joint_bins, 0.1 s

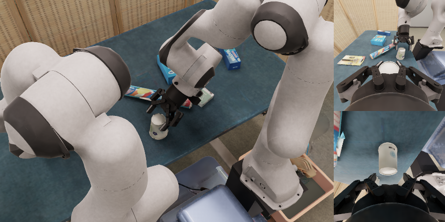R joints 42 3 -18 -157 90 138 -14, 322 0 95, -3 70 -71, -100 -2 2, 85. L joints 0 2 20 -145 -60 108 101, 409 199 188, 5 -84 -53, -100 -6 0, 42. Camera -281 316 1103, 50 -30 -81, -50 -86 1

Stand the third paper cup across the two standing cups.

129 130 129 129 130 128 127 185 133 135 130 137 131 122 129 127
